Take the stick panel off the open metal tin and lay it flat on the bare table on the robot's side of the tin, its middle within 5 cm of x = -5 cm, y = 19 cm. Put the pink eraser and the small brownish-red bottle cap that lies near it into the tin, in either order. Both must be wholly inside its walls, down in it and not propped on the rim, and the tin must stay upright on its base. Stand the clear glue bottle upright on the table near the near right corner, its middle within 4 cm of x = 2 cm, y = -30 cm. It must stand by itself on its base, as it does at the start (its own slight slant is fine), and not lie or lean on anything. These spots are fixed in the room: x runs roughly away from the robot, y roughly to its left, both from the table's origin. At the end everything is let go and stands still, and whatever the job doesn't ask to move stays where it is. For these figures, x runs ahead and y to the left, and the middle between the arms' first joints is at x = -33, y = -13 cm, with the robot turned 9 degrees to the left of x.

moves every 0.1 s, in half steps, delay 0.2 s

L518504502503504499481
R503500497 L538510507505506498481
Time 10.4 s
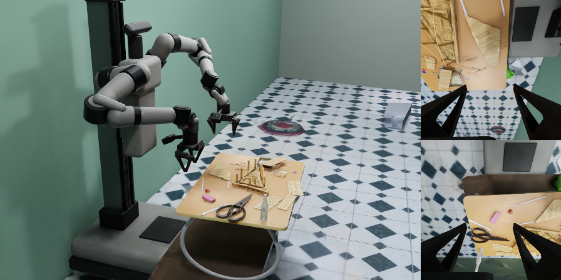C520 R481674648498600500535501594089e407605611 L516669729502600497407503537089e485584801

R503500497 L573518510510512495489
L594524509513516494500
R503498497 L619526512515520493500
L628528510517522493500e539520454
L635528509516522491500e541526449
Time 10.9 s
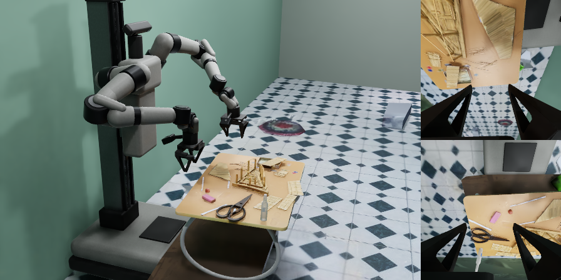C520 R481674648498600500535501594089e407605611 L531674731506600504411503546069e489586797

L631532507516522491500
L625544505517522493500
L618558509517522493500
L594564505516520497500
L580562502514518496500
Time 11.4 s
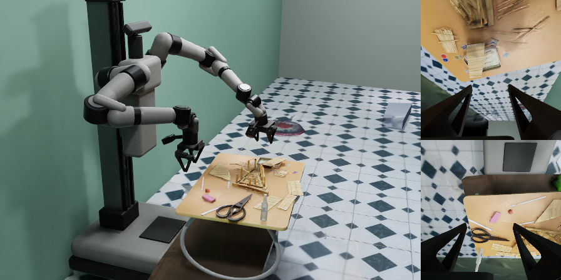C520 R481674648498600500535501594089e407605611 L565682735518597517422504563069e498594785

L554546496510514497500
L534534493504510499500
L515518494
L505508498
L499504502
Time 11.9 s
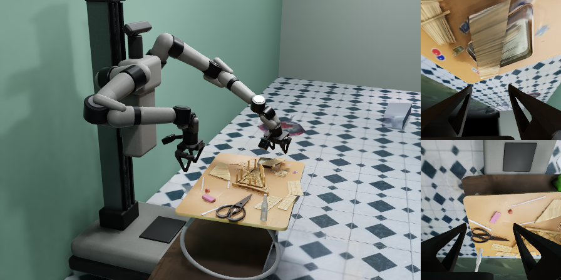C520 R481674648498600500535501594089e407605611 L581692736524594524431499572069e503604773

L499504502
L499504502
L499504502
L499504502
hold
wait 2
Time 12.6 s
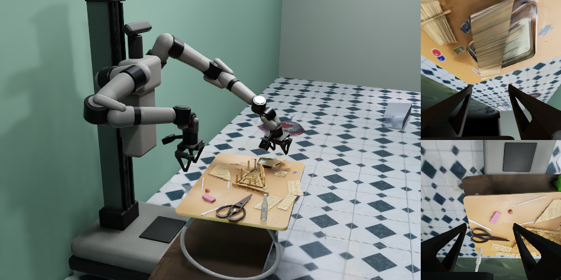C520 R481674648498600500535501594089e407605611 L581693736524594524431499572069e503605772

hold
L506514506
L509528510
L506542508
L499548502
L498540495
L498528495
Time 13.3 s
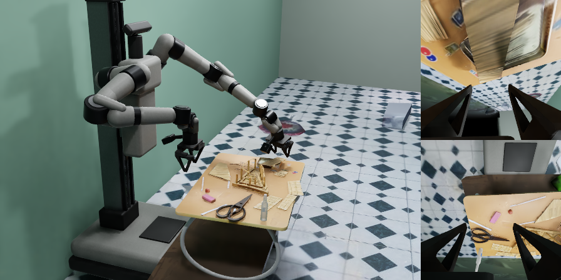C520 R481674648498600500535501594089e407605611 L583698738524594524431499572069e503607770

L499512496
hold
hold
hold
L502500501500500500468
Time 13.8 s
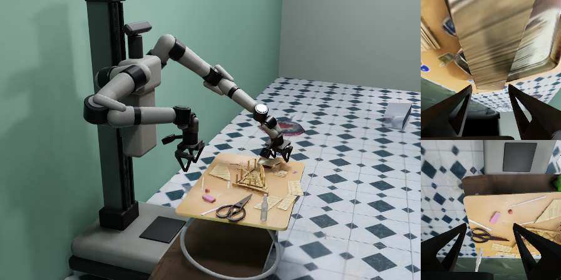C520 R481674648498600500535501594089e407605611 L583703737523594524431499572069e504611767

L500500500500500500468
L500500500500500500480
L500500500500500500493
L500500500500500500493
L500500500500500500492
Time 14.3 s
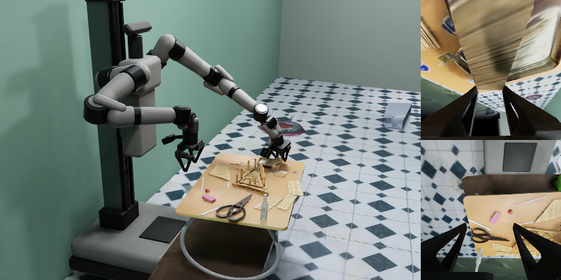C520 R481674648498600500535501594089e407605611 L583703737523594524431499572045e504610767

L500484500
L500470500
L489450507501512498490
L483436519503522499490
L441458541503530499490
L410480553503534499490
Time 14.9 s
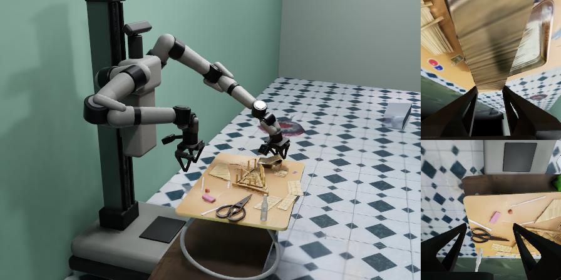C520 R481674648498600500535501594089e407605611 L581698735525595521436500577045e502606772

L379502562502536501490
L380504564502534501490
L393494558503534497490
L402492551501532496490
L423510539501530498490
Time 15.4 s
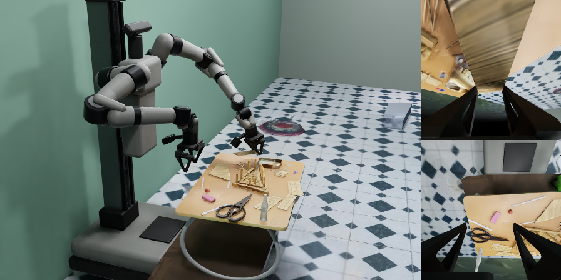C520 R481674648498600500535501594089e407605611 L554696744529595512465499594045e494593792

L446528532501528498490
L477538517503522499490
L490546511502516501490
L495544509502508501490
L493534502
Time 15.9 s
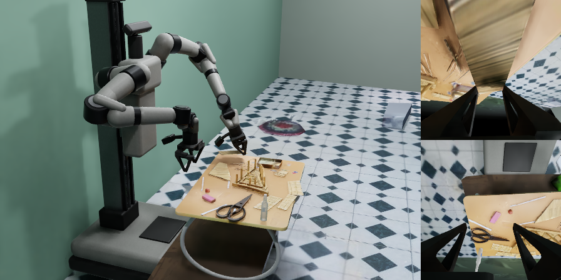C520 R481674648498600500535501594089e407605611 L540700750534594504489500599045e487589799

L494518498
L500506500
hold
hold
hold
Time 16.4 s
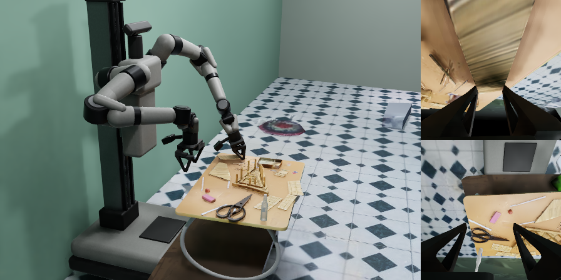C520 R481674648498600500535501594089e407605611 L539706750533594503491500600045e488592797

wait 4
L499500502500500500516
L499500502500500500516
L499500502500500500512
hold
hold
hold
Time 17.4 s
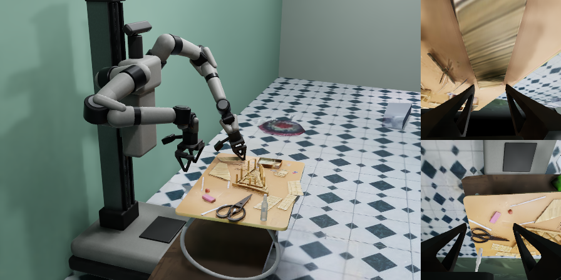C520 R481674648498600500535501594089e407604611 L539706750534594503491500600058e488592798

hold
R491498489499502497500 L500484500
R483498475498504495500 L500468500
R466496450496508492500 L497436497501506503500
R453498435494512492500 L496414494501514503500
R439494413491514490500 L483420456503522503500
R432492402489514490500 L471438420503526503500
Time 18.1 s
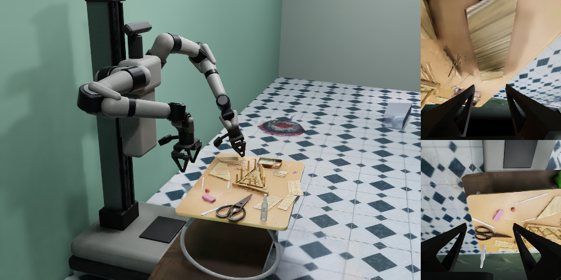C520 R478672642504600500538498592089e403591611 L538699749533595501495500600058e487588798

R437490408489514490500e479382554 L452468382502530505500
R454484418489512488500e474430544 L448488370501530504500
R478484448493508489500 L448496370502528505500
R490486456493506491500 L448496370502530505500
R495494479498504495500 L449494366502530507500
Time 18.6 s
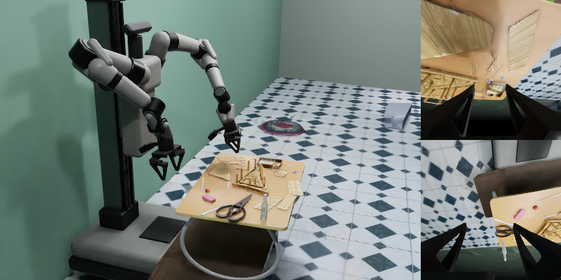C520 R464671624512599494548500588089e399560621 L530689728530595497516498599059e490585794

R494500492 L449494366500530506500
R501498496e484514497 L453496367501528504500
Re482516498 L448500374502528505500
R507498498 L445500371502528505500
R508496496 L446500369501528504500
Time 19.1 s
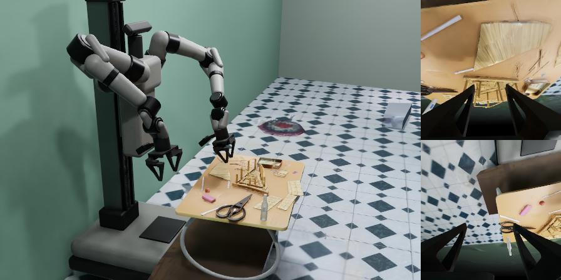C520 R462670620514599492551500586089e397557623 L519688698526596492540498592059e499593778

L443500370500528506500
L441500372502530507500
Re484516497 L443504372502528505500
Re484518497 L443510372501526504500
R507496498 L448522393501524504500
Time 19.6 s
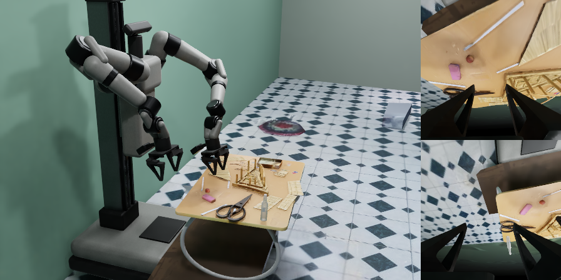C520 R463670620515599492550500586089e396559623 L508689668520597488560498580059e504602755

R508494501 L457528411501524504500
R495502502 L469526443500518506500
R496504501 L479518463499512504500
R497502501 L488508481499506502500
R498502499e492512499 L494502492
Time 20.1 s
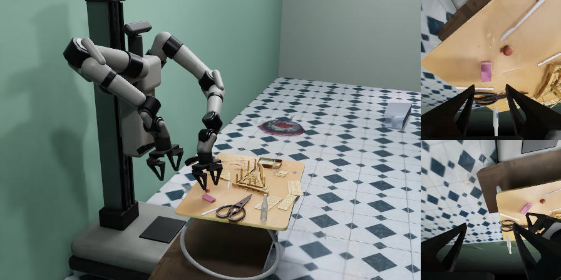C520 R464669619515598491550500587089e394560622 L499695648515598486573498568059e501609734

Re492510499 L495498496
L495498496
R506496500 L495498496
L495498496
R497502503 L497498497
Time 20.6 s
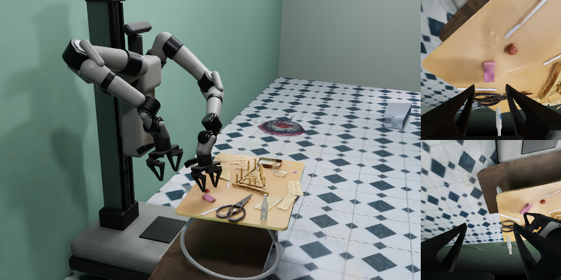C520 R463670619515598491550500587089e393562622 L499696646515598486574498567059e500610732

hold
hold
hold
hold
hold
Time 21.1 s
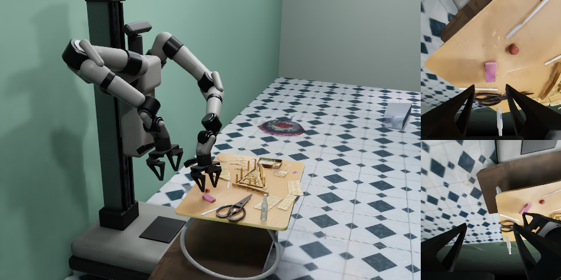C520 R463670620515598492550500587089e393562622 L498696646515598486574499567059e500610732

L499514502500502500493
L498530506500502500493
L497544508
L495548507
L494538504
L496526501
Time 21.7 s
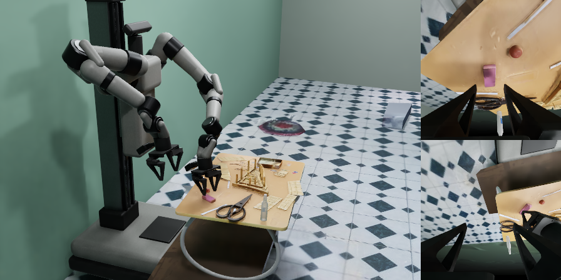C520 R463670620515598492550500587089e393562622 L499701646514598485575499566052e499613732

L499512497
L498508499
L498504499
hold
hold
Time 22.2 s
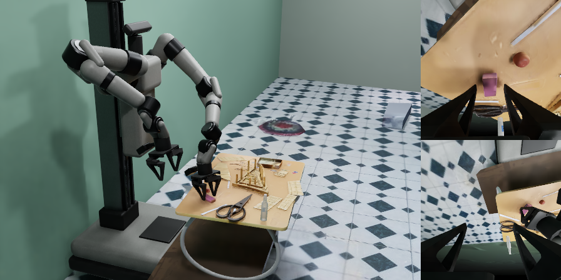C520 R463670620515598492550500587089e393562622 L498706646514598486575499566052e498615730

hold
hold
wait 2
L500500500500500500461
L500500500500500500461
L500500500500500500475
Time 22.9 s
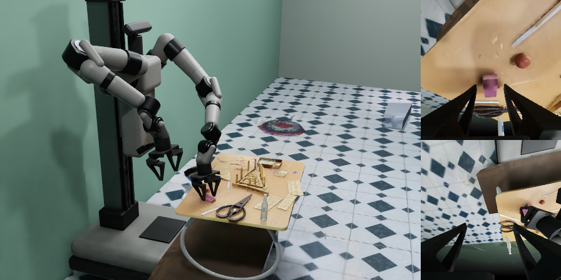C520 R463670620515598492550500587089e393562622 L498706646514598486575499566045e498615730

L500500500500500500491
L500500500500500500491
L500500500500500500491
L500482500
L499464502
L504426508500488500490
L517404519501476498490
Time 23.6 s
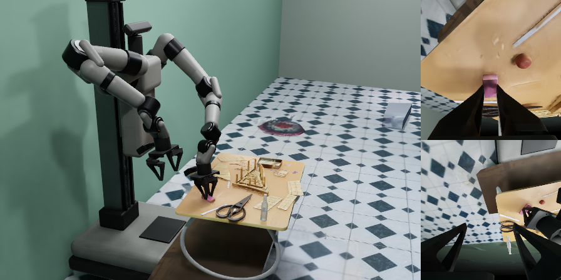C520 R463670620515598492550500587089e393562622 L497705646513598485575500566022e498614732

L539400552501466496490
L555410585501462496490
L572450622505462498490
L581476634503466497490
L580490636503466497490
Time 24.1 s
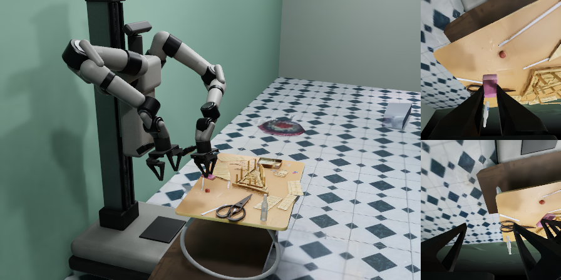C520 R463670620515598492550500587089e393562622 L499684656515598487559502581022e503604746

L574492634503466499490
L577494626503468499490
L584492624503468499490
L593492615501466498490
L598492608501466498490
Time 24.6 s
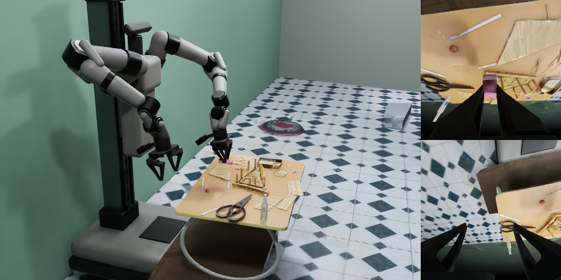C520 R463670620515598492550500587089e393562622 L518682686519598494535500594022e503595770

L608492597501466498490
L615494595501466498490
L615496589500468500490
L611500583499468502490
L608514578499468502490
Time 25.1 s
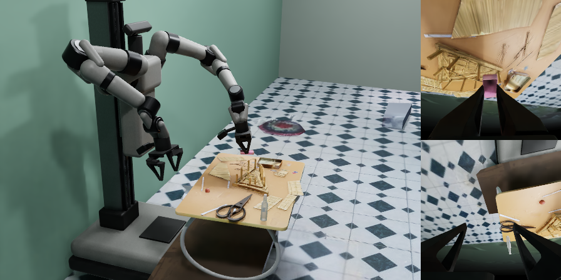C520 R463670620515598492550500587089e393562622 L543682710521598500507499600022e499590781

L603528574499470502490
L575550552499472502490
L551564530499476502490
L522556510499484502490
L510540501497490501490
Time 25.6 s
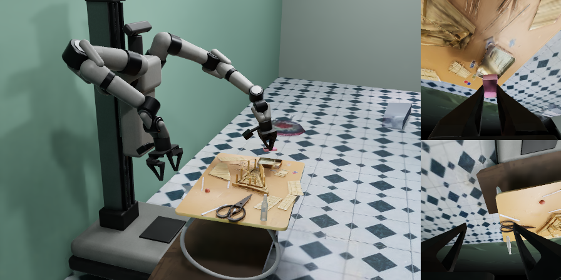C520 R463670620515598492550500587089e393562622 L569688729520598506479498598022e501595779

L505514498
L510498497
L507494498
L505494498
L504494499
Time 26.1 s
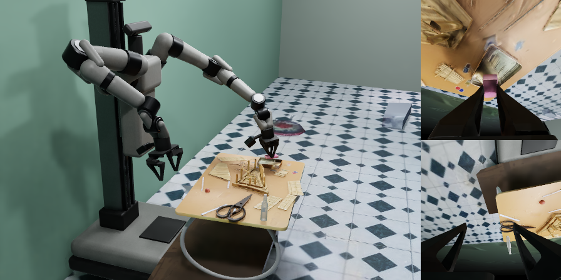C520 R463670620515598492550500587089e393562622 L570696730519598506474499596022e502601776

L505494498
L503496499
L501498498
L500498500
hold
L501512503500498500490
L501528503500494500490
L499538497
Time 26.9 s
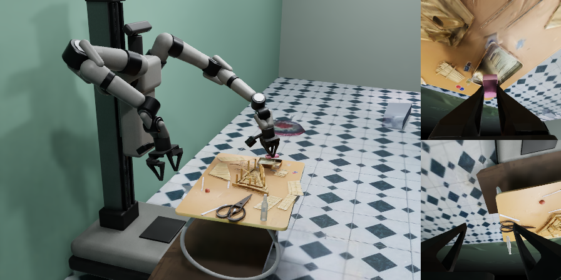C520 R463670620515598492550500587089e393562622 L571695729519598506473499596022e502602775

L493542495
L496532494
L499524496
L499512496
L499506497
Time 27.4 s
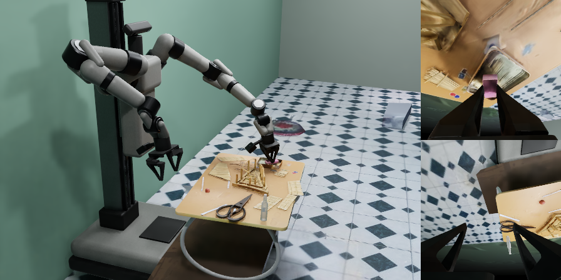C520 R463670620515598492550500587089e393562622 L571703730519598507471499596022e503606773

hold
hold
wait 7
L498500499500500500514
L498500499502500501510
L500500500502500501508
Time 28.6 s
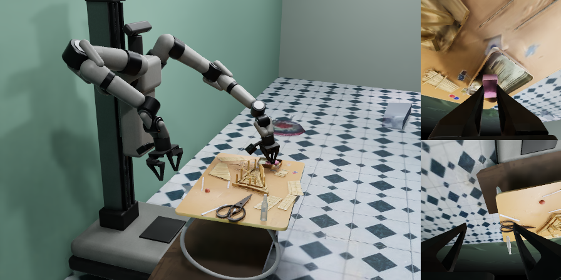C520 R463670620515598492550500587089e393562622 L571704729519598506471499596023e503607773

hold
hold
hold
L499482502
L499464502
L499430497499498502500
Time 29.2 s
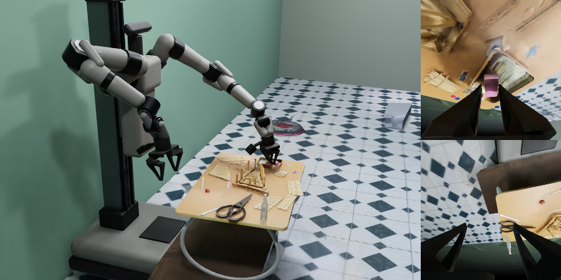C520 R463670620515599492550500587089e393562622 L571704729519598506471499596031e503606773

L500406500499496502500
L469406481499492502500
L438418459499490504500
L403456439497492508500
L394484434498492506500
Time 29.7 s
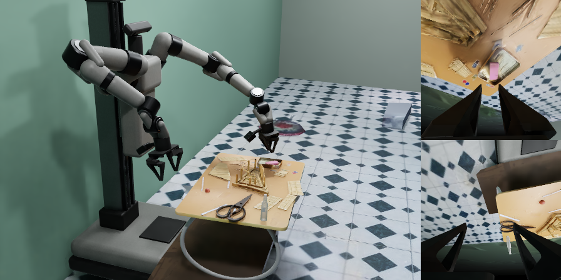C520 R463670620515599492550500587089e393562622 L566686724516598505468500595031e502597778

L389498434500492506500
L388498432499494508500
L393494425498494506500
L390492413498496506500
L388498408497496508500
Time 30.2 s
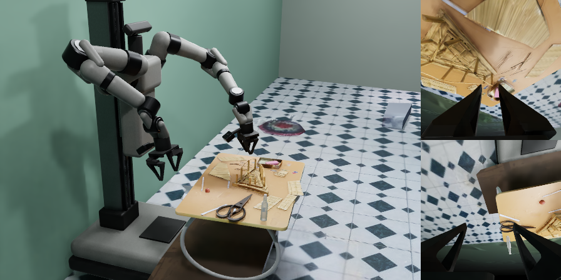C520 R463670620515599492550500587089e393562622 L540683707511599504461500592031e500594779

L391498405497494508500
L394500402497494509500
L389506398496496511500
L396522396497496509500
L400534398497496509500
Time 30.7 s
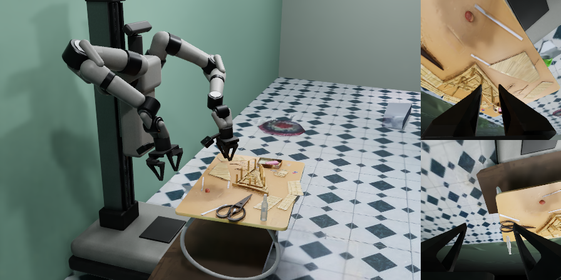C520 R463670620515599492550500587089e393562622 L516682685507600502455501589031e503600767

L425554417499494508500
L446564437499494508500
L470556464500496506500
L481542481
L493520491
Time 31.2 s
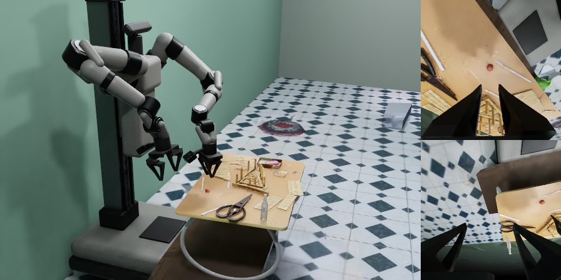C520 R463670620515599492550500587089e393562622 L499692664500600501451499587031e502613749

L493508495
L494502498
L494502498
L496504501
L496502501
hold
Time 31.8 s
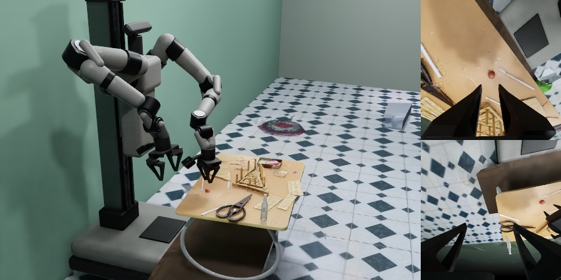C520 R463670620515599492550500587089e393562622 L498695663499600500450499587031e501616746

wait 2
L499518502500500500510
L497532501500500500510
L494544504500500500507
L493544502
L496536499
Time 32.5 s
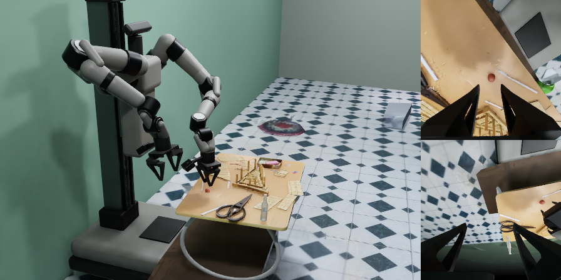C520 R463670620515599492550500587089e393562622 L497700663499600500450500587040e500618746

L496526499
L499512497
L499504497
hold
hold
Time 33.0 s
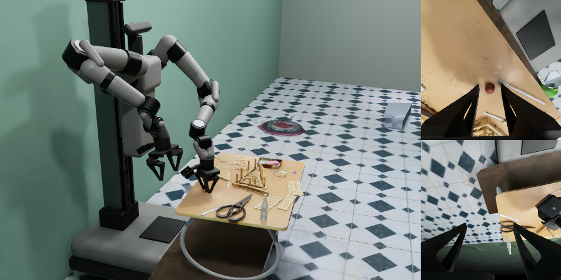C520 R463670620515599492550500587089e393562622 L497706663499600500450500587041e499622745

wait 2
L501500498500500500466
L500500500500500500466
L500500500500500500479
L500500500500500500493
L500500500500500500493
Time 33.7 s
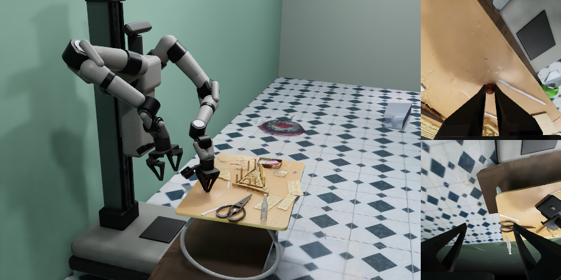C520 R463670620515599492550500587089e393562622 L497706663499600500450500587016e499622745

L500500500500500500493
L500482500
L500464500500498500490
L503430510500490500490
L511410523504482501490
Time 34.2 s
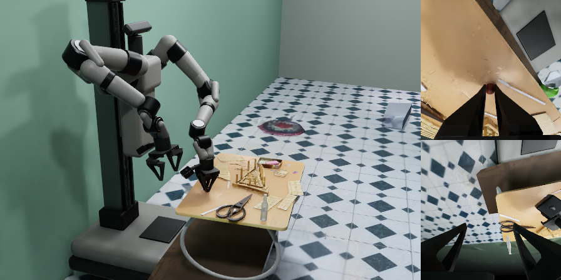C520 R463670620515599492550500587089e393562622 L496705662499600499451501587016e499621746

L541410552504474501490
L567418574503470499490
L590454605505468498490
L595480616504472499490
L595492616502472501490
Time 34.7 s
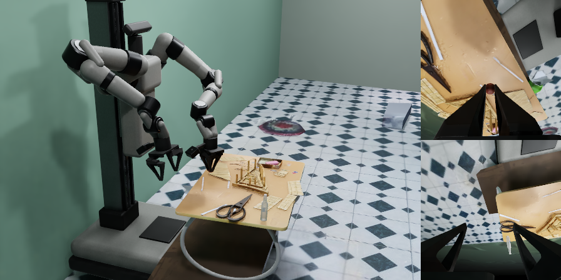C520 R463670620515599492550500587089e393562622 L502686671499600498438501578016e503611755

L597494612502472501490
L594498609502474501490
L590502607502476501490
L592504608502476501490
L594504609502474501490
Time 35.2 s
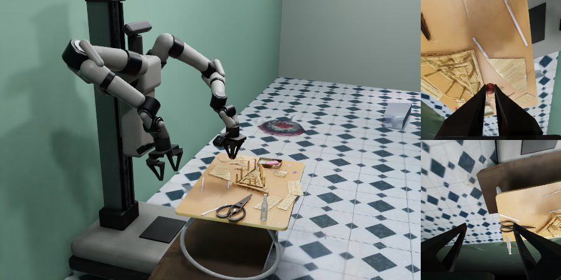C520 R463670620515599492550500587089e393562622 L525683696499600499422500563016e501604775

L595504611502474501490
L594506609502474501490
L590514605502474501490
L589522603500476500490
L569542581499478502490
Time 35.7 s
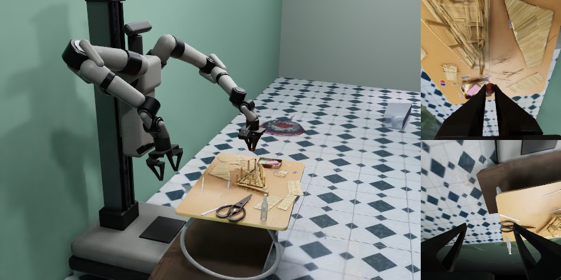C520 R463670620515599492550500587089e393562622 L549684720500600500411500546015e498602786

L554554565501476503490
L525550532499484504490
L509538503497492501490
L506514494
L508502496
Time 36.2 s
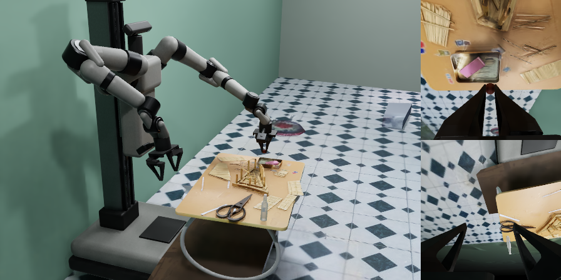C520 R463670620515599492550500587089e393562622 L563694737498600500405498530015e498606786

L506496500
L506496502
L504496499
L504496501
L504496501
L502496501
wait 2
L502512501
L504528499
L503538497
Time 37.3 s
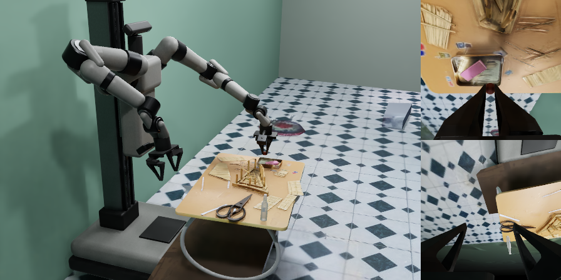C520 R463670620515599492550500587089e393562622 L564695736499600499404499529015e498608785

L494544494
L494534492
L496526494
L499514496
L497506497
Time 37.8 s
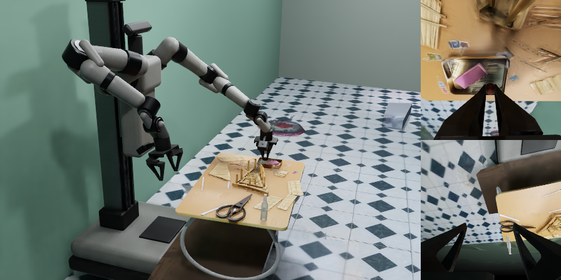C520 R463670620515599492550500587089e393562622 L565703736499600500404499529015e498612783

L499502497
hold
L499502497
L499502497
hold
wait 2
